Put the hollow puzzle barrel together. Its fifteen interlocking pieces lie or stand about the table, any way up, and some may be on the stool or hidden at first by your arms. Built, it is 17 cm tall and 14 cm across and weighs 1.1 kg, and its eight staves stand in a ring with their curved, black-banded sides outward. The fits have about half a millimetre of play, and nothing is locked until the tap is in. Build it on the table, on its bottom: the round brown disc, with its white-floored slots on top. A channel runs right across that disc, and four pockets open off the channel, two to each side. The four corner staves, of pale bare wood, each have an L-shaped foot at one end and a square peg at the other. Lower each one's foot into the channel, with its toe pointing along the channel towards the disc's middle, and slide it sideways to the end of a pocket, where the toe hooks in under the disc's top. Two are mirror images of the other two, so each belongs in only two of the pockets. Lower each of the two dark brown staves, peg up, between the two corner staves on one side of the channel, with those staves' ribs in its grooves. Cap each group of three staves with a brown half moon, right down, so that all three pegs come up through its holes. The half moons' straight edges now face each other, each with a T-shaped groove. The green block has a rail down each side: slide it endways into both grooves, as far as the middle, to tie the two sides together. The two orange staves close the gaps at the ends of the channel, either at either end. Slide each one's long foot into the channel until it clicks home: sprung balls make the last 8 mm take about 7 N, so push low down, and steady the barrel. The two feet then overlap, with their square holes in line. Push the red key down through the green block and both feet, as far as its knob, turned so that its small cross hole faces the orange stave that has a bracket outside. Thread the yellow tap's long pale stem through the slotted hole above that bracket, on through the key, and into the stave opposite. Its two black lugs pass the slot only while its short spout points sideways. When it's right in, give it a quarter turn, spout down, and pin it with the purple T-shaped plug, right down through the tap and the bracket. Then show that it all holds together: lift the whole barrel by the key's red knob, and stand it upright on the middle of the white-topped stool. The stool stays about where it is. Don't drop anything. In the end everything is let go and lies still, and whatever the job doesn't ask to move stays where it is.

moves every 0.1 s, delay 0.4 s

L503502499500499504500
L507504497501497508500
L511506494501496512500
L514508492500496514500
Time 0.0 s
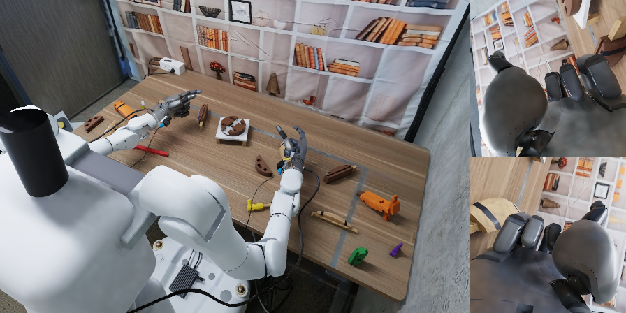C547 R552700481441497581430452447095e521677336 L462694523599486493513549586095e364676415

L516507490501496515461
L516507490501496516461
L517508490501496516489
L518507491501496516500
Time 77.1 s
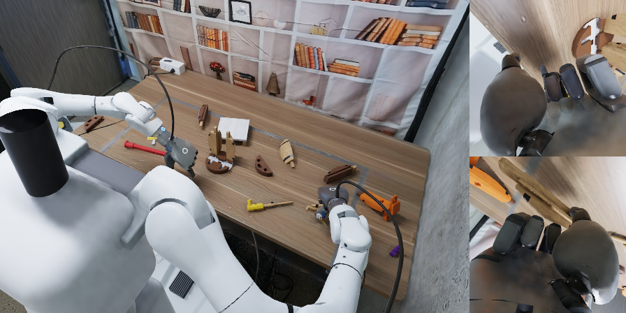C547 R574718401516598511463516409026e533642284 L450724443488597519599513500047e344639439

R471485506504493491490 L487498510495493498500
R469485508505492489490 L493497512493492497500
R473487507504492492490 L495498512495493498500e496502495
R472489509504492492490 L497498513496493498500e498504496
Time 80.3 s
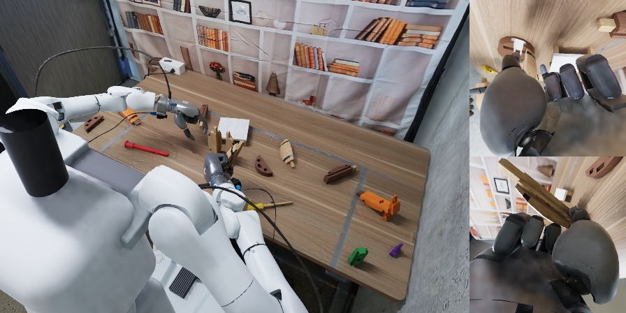C547 R496703439555532577572528437026e528660296 L465713489528591470573500569047e353649439

R485505528503493491490 L522497511498497497500
R487506529503493492490 L520497510498497498500
R487508532504493491490 L518498510498497499500
R488509532503494491490 L518497508499498498500
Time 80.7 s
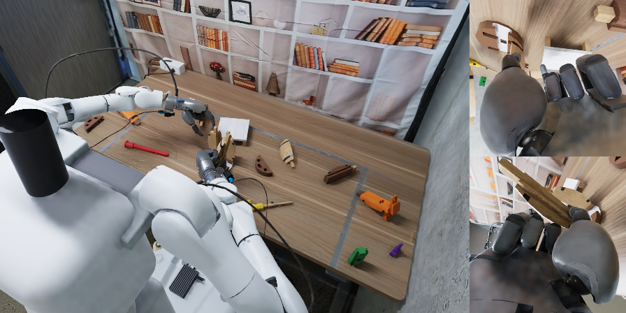C547 R488706449550521584582520446026e527667306 L474713495532590470568500573047e360651441

R493504519502496495490 L512498505
R497504516502497496490 L505499501
R498507517502497496490e505500520 L502499499
R497507518502497496490e507499522 L502499499
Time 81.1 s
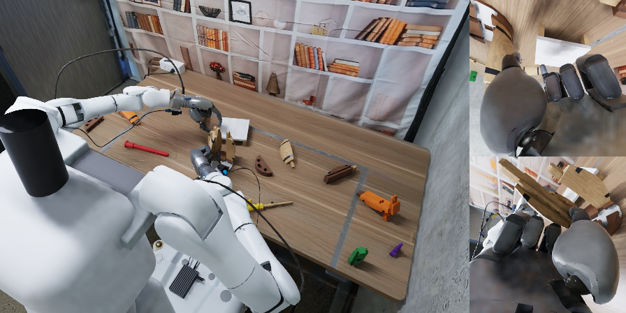C547 R483709458545512589588512454026e525672315 L480712498535589469566501575047e365652443

R498504516502497496490 L502499499
R500502512501498497490 L502499499
R500503507 L501499499
R501505504
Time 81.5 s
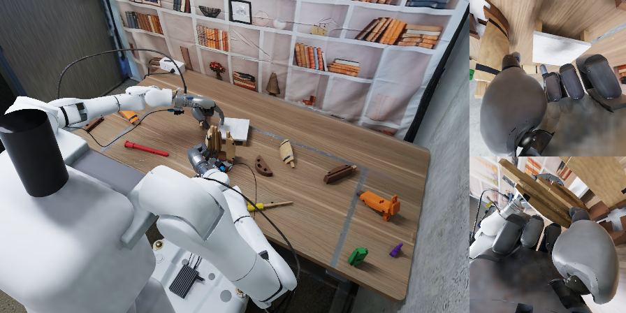C547 R480712465541508591591508459026e525673323 L481712499536588469565500576047e367653443

R501506503e507495508
R502505503e509494509
R503505504
R503505503501500499490
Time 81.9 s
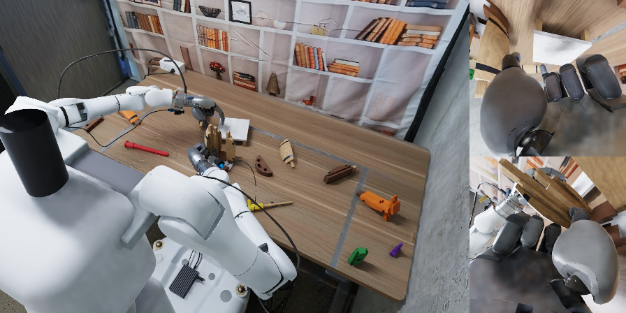C547 R479715468539506592592505461026e526673328 L482712499536588469565500576047e368653443

R502503502
R502499502e504497503
R503497502e505497503
R504497502
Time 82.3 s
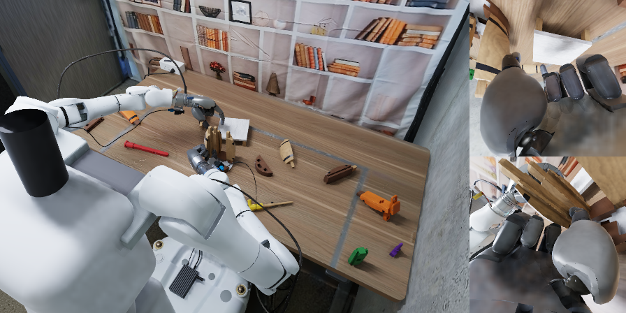C547 R478718469538505592592505461026e527673330 L482712499536588469565500576047e368653443

R503497502
R503498502
R503498501
R502498501
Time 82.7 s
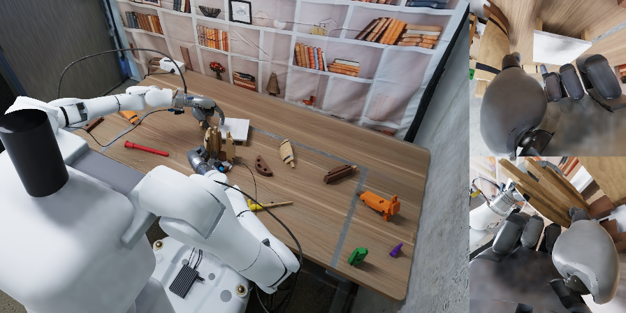C547 R478718469538505592592505461026e528672330 L482712499536588469565500576047e368653443

hold
hold
hold
hold
R500501500500494500490
